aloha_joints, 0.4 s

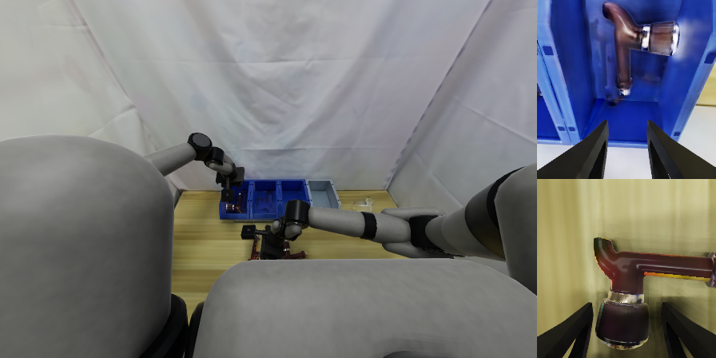R joints -26 28 -74 -117 14 67 -26, 267 75 24, -19 37 -91, 97 -6 -23, 54. L joints -40 51 -45 -97 -64 -52 -55, 508 200 112, 20 -1 -98, -4 100 -2, 30. Torso joints 630. Base. Camera 66 58 617, 69 0 -72, -1 -100 -1
[-0.704, 0.889, -0.785, -1.693, -1.116, -0.907, -0.953, 0.34, -0.457, 0.490, -1.299, -2.042, 0.253, 1.170, -0.446, 0.61, 0.630, 0.000, 0.000, 0.000]

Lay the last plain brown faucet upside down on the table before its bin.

[-0.629, 0.802, -0.771, -1.598, -1.270, -0.913, -0.893, 0.33, -0.462, 0.492, -1.301, -2.060, 0.259, 1.177, -0.446, 0.65, 0.630, 0.000, 0.000, 0.000]
